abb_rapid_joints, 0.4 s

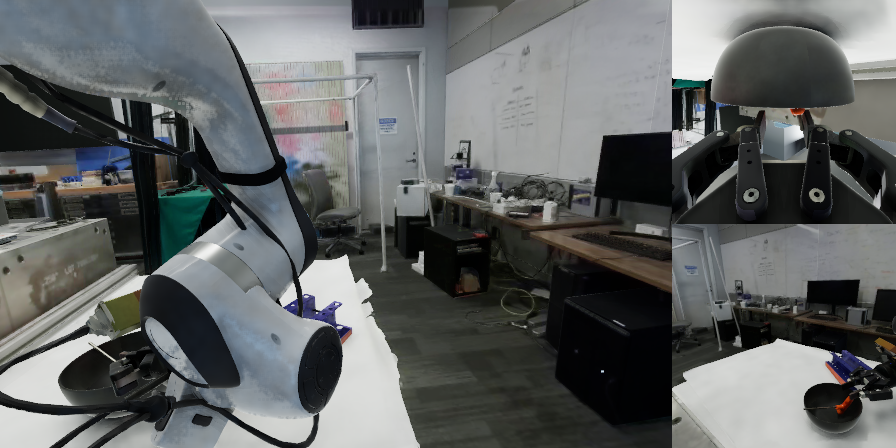R joints -13 16 0 -144 100 111 20, 509 107 91, 48 84 -27, -87 50 0, 40. Camera 102 -216 362, 97 7 -22, 6 -100 -5
MoveAbsJ [-13.3,16.0,0.2,-144.0,100.3,110.7,19.9], vmax, fine, tool0;
g_MoveTo 40.4;

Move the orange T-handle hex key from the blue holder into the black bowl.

MoveAbsJ [-14.3,2.7,-2.4,-148.6,93.7,110.2,29.0], vmax, fine, tool0;
g_MoveTo 87.7;
